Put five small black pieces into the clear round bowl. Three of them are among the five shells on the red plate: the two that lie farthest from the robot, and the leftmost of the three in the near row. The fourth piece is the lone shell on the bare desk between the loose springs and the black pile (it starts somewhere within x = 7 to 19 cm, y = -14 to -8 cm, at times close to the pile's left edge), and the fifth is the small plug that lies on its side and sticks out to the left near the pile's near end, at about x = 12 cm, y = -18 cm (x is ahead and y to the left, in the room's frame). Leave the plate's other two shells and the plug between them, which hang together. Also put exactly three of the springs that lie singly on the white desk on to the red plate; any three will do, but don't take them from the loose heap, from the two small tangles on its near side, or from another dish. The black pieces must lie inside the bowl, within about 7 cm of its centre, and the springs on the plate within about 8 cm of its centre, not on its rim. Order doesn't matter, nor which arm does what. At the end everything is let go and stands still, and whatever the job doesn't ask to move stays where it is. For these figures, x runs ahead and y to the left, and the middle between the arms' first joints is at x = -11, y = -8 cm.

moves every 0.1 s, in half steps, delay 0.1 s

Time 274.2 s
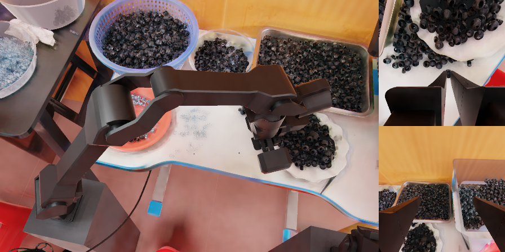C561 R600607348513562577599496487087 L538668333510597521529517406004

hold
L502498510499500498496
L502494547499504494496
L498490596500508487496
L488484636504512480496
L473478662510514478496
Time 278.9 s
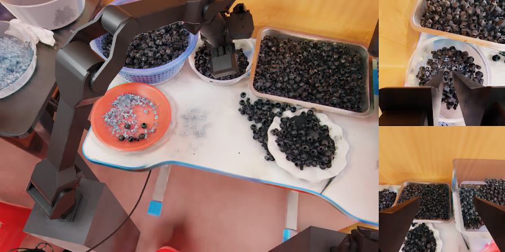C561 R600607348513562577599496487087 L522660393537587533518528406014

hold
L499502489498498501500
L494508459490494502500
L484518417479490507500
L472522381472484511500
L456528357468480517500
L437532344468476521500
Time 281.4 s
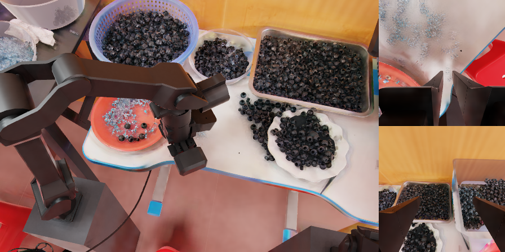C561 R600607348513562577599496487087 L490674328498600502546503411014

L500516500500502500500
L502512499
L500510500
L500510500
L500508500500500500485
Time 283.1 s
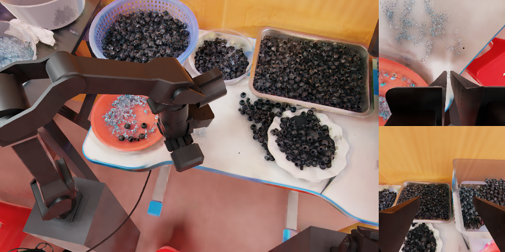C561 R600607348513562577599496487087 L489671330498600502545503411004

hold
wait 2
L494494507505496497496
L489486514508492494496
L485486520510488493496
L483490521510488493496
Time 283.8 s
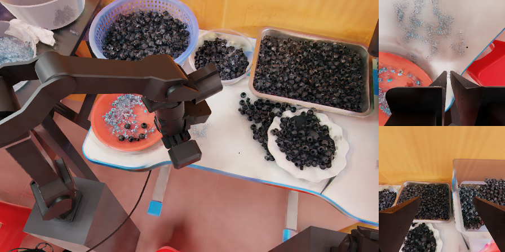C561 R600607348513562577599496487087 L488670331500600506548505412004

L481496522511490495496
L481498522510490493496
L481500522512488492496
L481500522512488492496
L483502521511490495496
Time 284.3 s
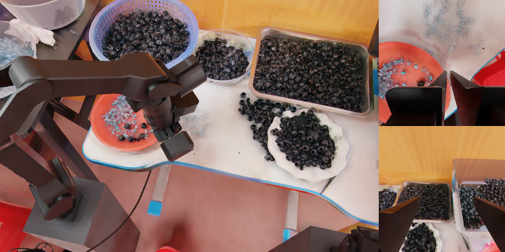C561 R600607348513562577599496487087 L483669336505599515557510418004

L483502521511490495496
L481504520510490493496
L481506522510488493496
L481506522510488493496
L483506521512490492496
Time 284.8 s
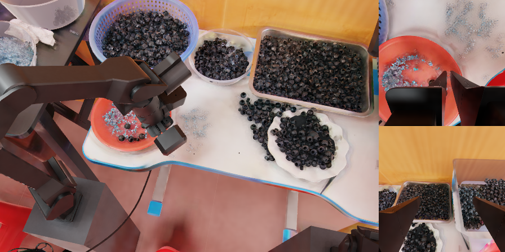C561 R600607348513562577599496487087 L479670341509597525564513425004

L482508519510490493496
L482510519511490495496
L482510519511490495496
L483512521510488493496
L484510518510488493496
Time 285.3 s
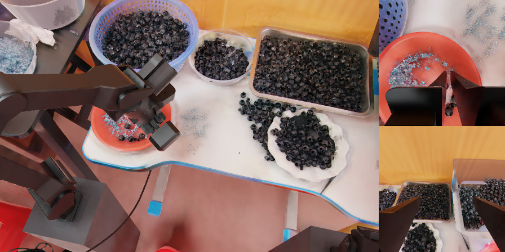C561 R600607348513562577599496487087 L475673346511593534572516432004

L487510515512488492496
L491510509507494497496
L493508508
L495504504500500500520
L498500501500500500520
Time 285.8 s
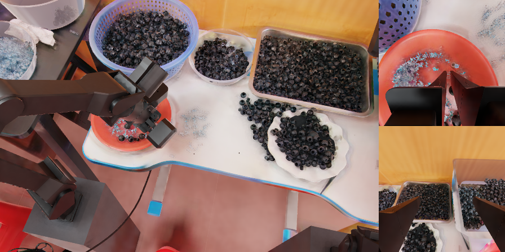C561 R600607348513562577599496487087 L473675349512590541576518438005

L498496496500500500517
L497492495
L496486486486500504500
L493484479473500508500
L491482476467500509500
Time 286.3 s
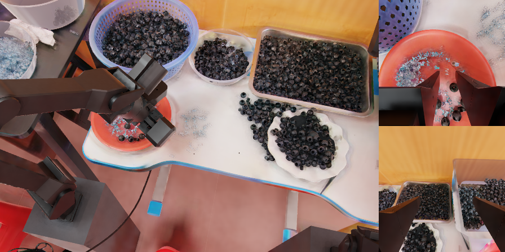C561 R600607348513562577599496487087 L472673348511593536576516437024

L489484476467500509500
L493480479467502509500
L493478479467502509500
L497486488480502505500
L500496496494500501500
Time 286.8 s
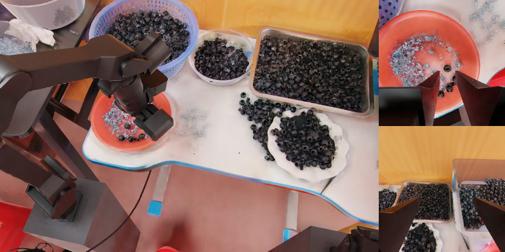C561 R600607348513562577599496487087 L470667343504600509575503434024

hold
hold
hold
L500510500
L500520500
L500526500
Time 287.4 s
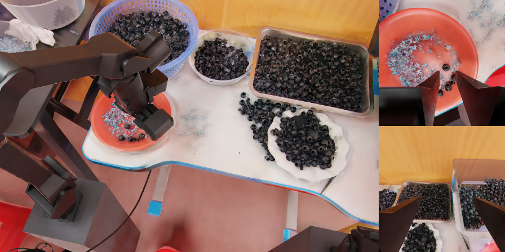C561 R600607348513562577599496487087 L470668343504600507575502434024

L503524501
L503516501
L501514502
L500516500
L499514498
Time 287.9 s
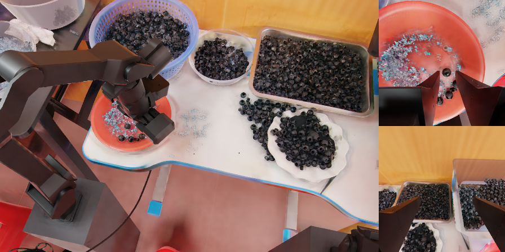C561 R600607348513562577599496487087 L470673343504600507575502434024

L500510500
L501510502
L500508500500500500475
L500502500500500500475
L500500500498500501489
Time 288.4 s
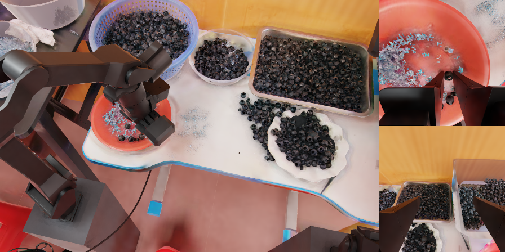C561 R600607348513562577599496487087 L470675343504600507575502434011

L500500500500500500490
L500500500500500500490
hold
L500494500
L500486500
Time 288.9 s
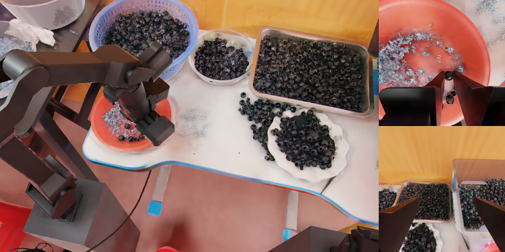C561 R600607348513562577599496487087 L470675343504600507575502434010

L504480498
L506476499
L511476499507514497490
L513478500513528494490
L509488500509522496490
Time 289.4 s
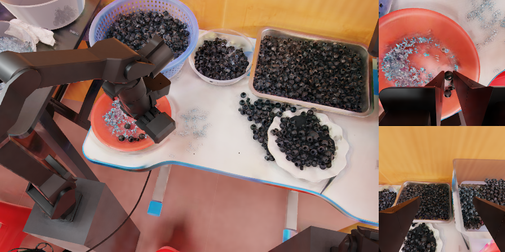C561 R600607348513562577599496487087 L472670343505599509572503430010

L502496499502508499490
hold
hold
hold
hold
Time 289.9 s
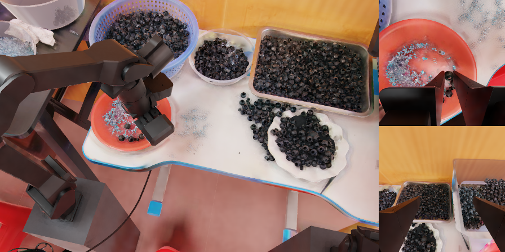C561 R600607348513562577599496487087 L472669343507599511566504425010

L507498506502502499490
L523492520505508497490
L543484540506514495490
L564478558510520493490
L581474571514524491490
L594474580517528490490
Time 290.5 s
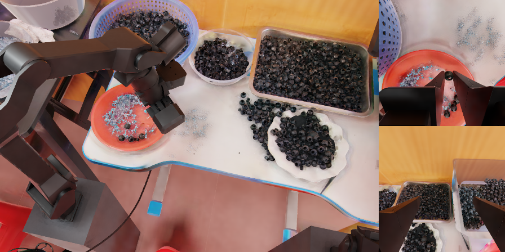C561 R600607348513562577599496487087 L482666352512598516559506419010

L604474587519532489490
L611478588519534489490
L610480586520532491490
L607486579521532493490
L600490569521530493490
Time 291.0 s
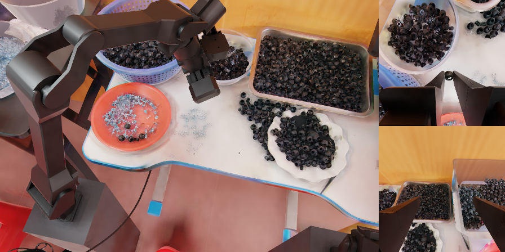C561 R600607348513562577599496487087 L507662374526593527536516408010

L587494559519526493490
L572496546516520492490
L553498535513516494490
L533500520507510497490
L515500509
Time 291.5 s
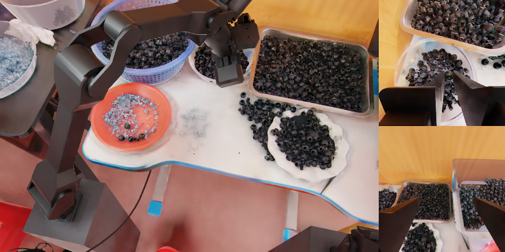C561 R600607348513562577599496487087 L525662387536587533519528406010

hold
hold
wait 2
L495506504497500503490
L494514511495500504490
L492518512494502505490
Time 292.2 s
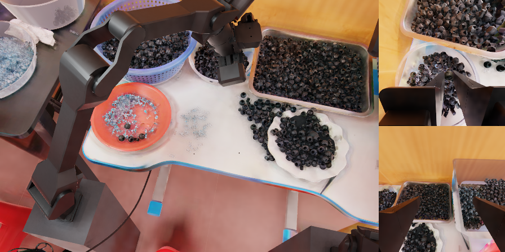C561 R600607348513562577599496487087 L526662388536588532518527405010

L492520512493502503490
L492520510493502503490
L493520510494500505490
L494520511495500504490
L495522509495500504490
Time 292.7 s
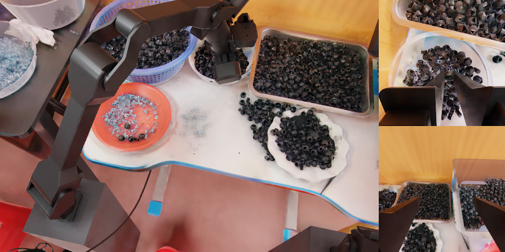C561 R600607348513562577599496487087 L524667391533590527516522404010

L496520506494502505490
L496518506494502505490
L497516503
L497516503
L500508500500500500514
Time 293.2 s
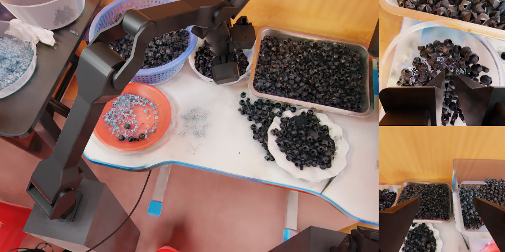C561 R600607348513562577599496487087 L523672393530592523515519403010

L500500500500500500509
L501492497500500500508
L499486498500500500495
L497478495501500497500
L498474492503500497500
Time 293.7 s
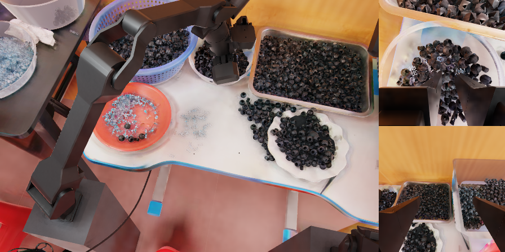C561 R600607348513562577599496487087 L523671392531592523515519403018

L498472490505500497500
L498472490505500497500
L497476488505498497500
L499474487506498495500
L498476486505500496500
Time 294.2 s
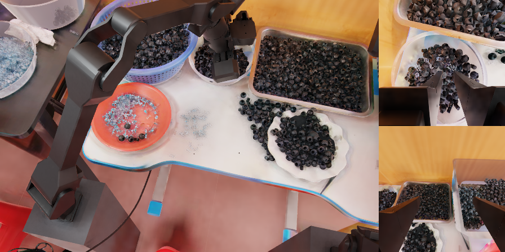C561 R600607348513562577599496487087 L522664390533590527516522404018

L497476484505500497500
L496476482505500497500
L496478482505500497500
L494478483505498496500
L496480482505498496500
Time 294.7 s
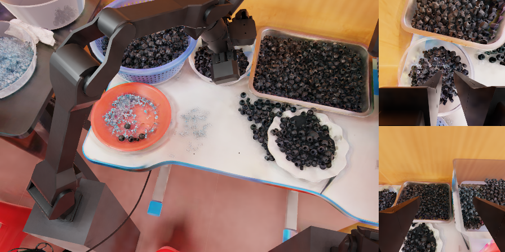C561 R600607348513562577599496487087 L522658386536588531517526405018

L497488488
L500494496
L498500501
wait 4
L490512478497502508500
L462542427487508528500
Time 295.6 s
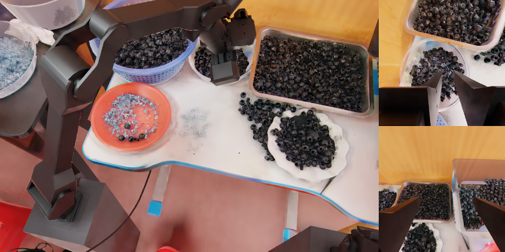C561 R600607348513562577599496487087 L521656383537587532518527405018

L421570367475516551500
L384576329469522567500
L361562326469526572500
L368536358476524562500
L406514411484516542500
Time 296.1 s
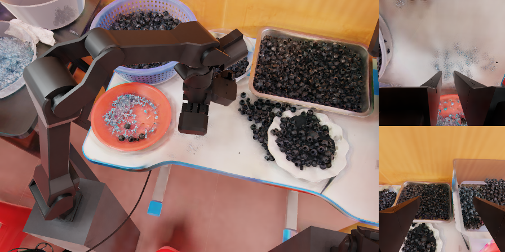C561 R600607348513562577599496487087 L497668349495599509493508401018

L460502466495508518500
L491500495
hold
hold
hold
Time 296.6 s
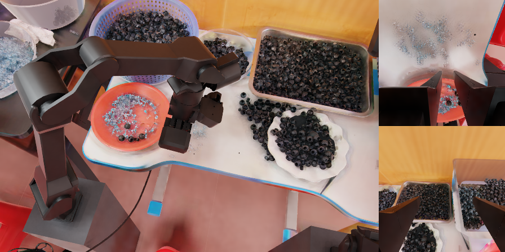C561 R600607348513562577599496487087 L489668342482598505487503401018

hold
L498510501500502500500
L496522502500504500500
L496528500500506500500
L496528500500508500500
L497516499
L498514501500504500500
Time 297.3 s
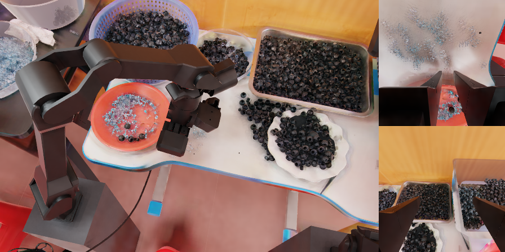C561 R600607348513562577599496487087 L488673342483598506482503402018

L498516501500504500500
L496518500
L498514501
L498508501500500500481
L499504498500500500481
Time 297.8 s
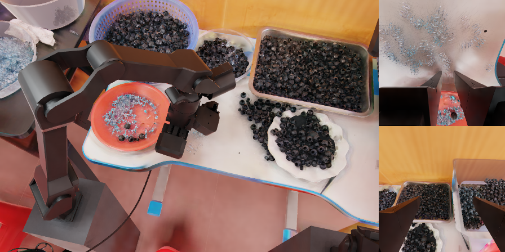C561 R600607348513562577599496487087 L488676342483598506480503402013

L497500495498502501493
L496498495498502501493
L498500496498500501493
L501494497
L502486499
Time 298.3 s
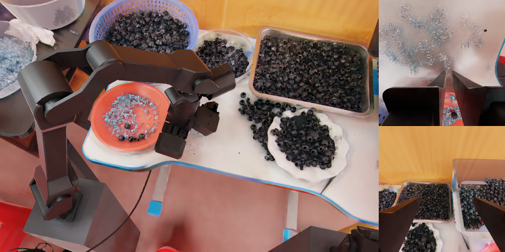C561 R600607348513562577599496487087 L487676342483598507480503402007

L502480499
L502478499
L500476500504486494493
L498478501506470489493
L497478499508462488493
